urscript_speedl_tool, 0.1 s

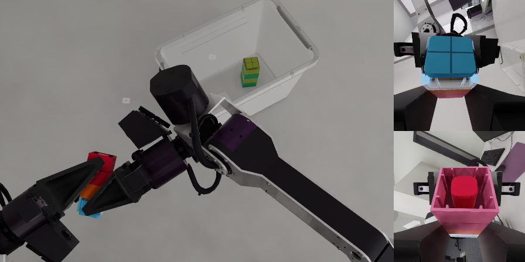R -138 605 154, -84 23 -50, 0 90 43, 31. L -132 581 204, 81 -25 53, 0 91 42, 31. Camera 946, 0 92 40, 100 0 0

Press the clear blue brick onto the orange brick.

speedl(in_tool([-0.021, -0.001, 0.017, 0.00, 0.00, 0.00]), a=5) # right
rq_move(255) # right
speedl(in_tool([0.000, 0.000, 0.000, 0.00, 0.00, 0.00]), a=5) # left
rq_move(255) # left
